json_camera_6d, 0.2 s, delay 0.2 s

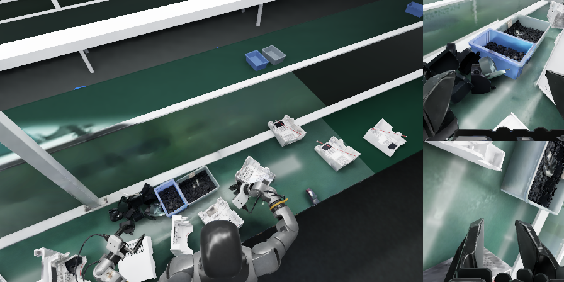R 102 238 1133, -56 20 81, -64 -72 -27, 29. L -314 366 953, 42 -58 70, 91 33 -27, 82. Camera 1154, -2 -57 -82
{"right": {"position": [0.102, 0.238, 1.133], "rotation": [-0.525, 0.670, -0.526, -0.644, -0.716, -0.269], "gripper": 0.029}, "left": {"position": [-0.314, 0.366, 0.953], "rotation": [0.070, -0.747, -0.661, 0.905, 0.326, -0.273], "gripper": 0.082}}

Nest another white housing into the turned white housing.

{"right": {"position": [0.094, 0.257, 1.109], "rotation": [0.056, 0.873, -0.485, -0.890, -0.176, -0.420], "gripper": 0.030}, "left": {"position": [-0.314, 0.366, 0.953], "rotation": [0.071, -0.747, -0.661, 0.905, 0.327, -0.273], "gripper": 0.082}}
